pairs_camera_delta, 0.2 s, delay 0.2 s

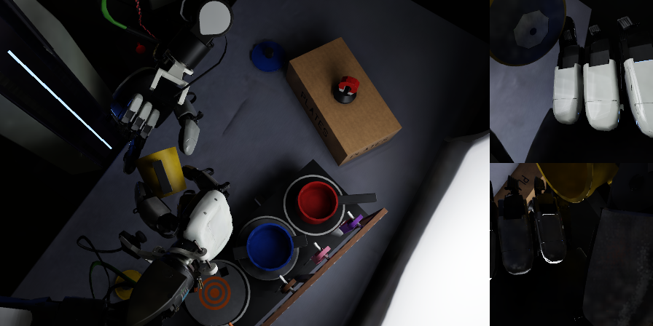R -128 30 650, -45 -87 19, -81 32 -50, 61, tips 43 113 71, 46 27 78, 22 74 7, 36 73 -8, 46 74 -26. L -141 -11 634, 32 94 10, -90 27 34, 87, tips 44 -124 68, 43 -10 73, 24 -71 8, 36 -69 -6, 50 -67 -21. Camera 833, 0 -28 -96

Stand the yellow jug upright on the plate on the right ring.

R: position x=+12 y=+21 z=-11 rotation rx=-14.7 ry=+8.9 rz=-3.6 grip=-44 thumb thumb_x=+0 thumb_y=+0 thumb_z=+0 | L: position x=+4 y=-43 z=+12 rotation rx=+6.0 ry=-4.7 rz=-3.5 grip=+5 thumb thumb_x=+0 thumb_y=+1 thumb_z=+0 index index_x=+0 index_y=-1 index_z=+0
